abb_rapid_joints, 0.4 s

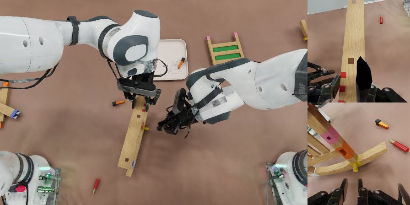R joints 58 19 4 -139 128 144 -126, 177 -3 56, -14 76 -63, 88 -19 -43, 21. L joints -38 16 -19 -113 -16 106 144, 218 75 186, -48 11 -87, 24 97 -1, 43. Camera -82 7 1034, 35 2 -94, -1 -100 -2
T_ROB_R: MoveAbsJ [58.0,19.2,4.4,-139.3,128.1,144.2,-126.4], vmax, fine, tool0;
T_ROB_R: g_MoveTo 20.7;
T_ROB_L: MoveAbsJ [-38.1,16.4,-18.5,-112.6,-15.6,106.4,144.4], vmax, fine, tool0;
T_ROB_L: g_MoveTo 43.5;

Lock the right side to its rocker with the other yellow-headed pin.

T_ROB_R: g_MoveTo 20.9;
T_ROB_L: MoveAbsJ [-38.1,16.5,-18.5,-112.7,-15.6,106.5,144.4], vmax, fine, tool0;
T_ROB_L: g_MoveTo 55.8;
